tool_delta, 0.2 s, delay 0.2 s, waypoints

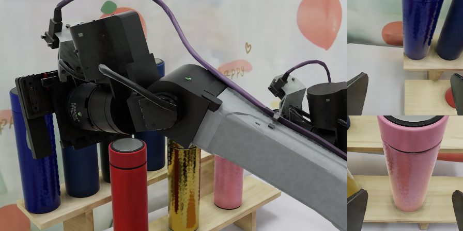R 160 396 848, -64 16 75, 76 -2 65, 86. L -158 260 606, -63 25 74, 76 -1 65, 84. Camera 631, 0 36 93, 100 0 0

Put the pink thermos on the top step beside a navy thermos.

R502503511500500501501 L501500500500499500501
